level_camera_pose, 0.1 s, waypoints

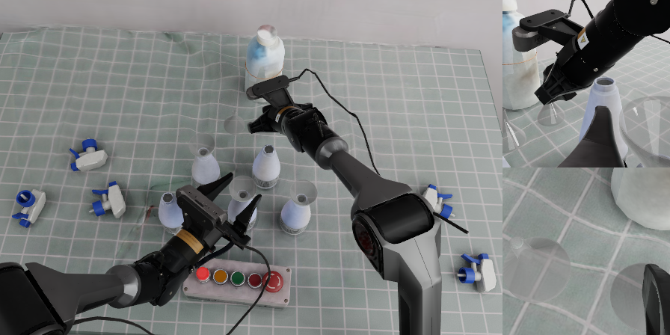R 64 810 539, -26 71 65, 93 0 36, 9. L 4 704 304, 63 9 77, 78 0 -63, 55. Camera 861, 3 90 44, 100 -3 0
R516703385474571565593500536009 L501676326563509577578500437055

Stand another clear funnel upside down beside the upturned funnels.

R516702385474571565593501535000 L501676326563509577577499437040
